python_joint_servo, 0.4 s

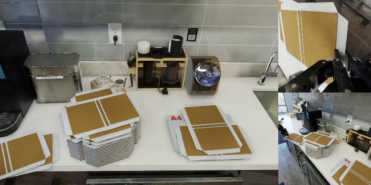R joints -83 -35 144 -110 -22 115 42, 355 409 31, 40 -58 -71, -39 59 -71, 12. Camera -106 -212 777, 79 1 -62, 3 -100 2
arm.servo_j([-1.445, -0.611, 2.512, -1.922, -0.386, 2.008, 0.729])
arm.gripper.move(0.012)

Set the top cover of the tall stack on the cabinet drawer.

arm.servo_j([-1.448, -0.619, 2.496, -1.906, -0.336, 2.015, 0.695])
arm.gripper.move(0.000)
